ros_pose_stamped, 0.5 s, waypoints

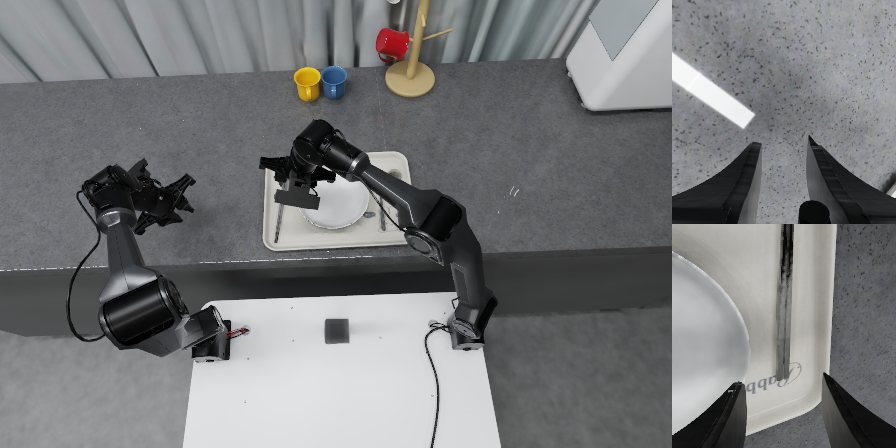R 304 88 106, 23 31 -92, 7 94 33, 40. L 253 344 82, 25 -17 -95, 60 -75 29, 29. Camera -188 -5 840, 46 0 -89, -5 -100 -2
right_pose: {position: {x: 0.3042, y: 0.0880, z: 0.1058}, orientation: {x: 0.052, y: 0.979, z: 0.164, w: 0.106}}
right_gripper: {position: 0.0401}
left_pose: {position: {x: 0.2535, y: 0.3439, z: 0.0816}, orientation: {x: 0.930, y: 0.333, z: 0.092, w: 0.124}}
left_gripper: {position: 0.0288}

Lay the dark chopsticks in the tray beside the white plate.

right_pose: {position: {x: 0.3046, y: 0.0888, z: 0.1080}, orientation: {x: 0.054, y: 0.978, z: 0.171, w: 0.106}}
right_gripper: {position: 0.0402}
left_pose: {position: {x: 0.2536, y: 0.3441, z: 0.0817}, orientation: {x: 0.930, y: 0.334, z: 0.092, w: 0.125}}
left_gripper: {position: 0.0297}
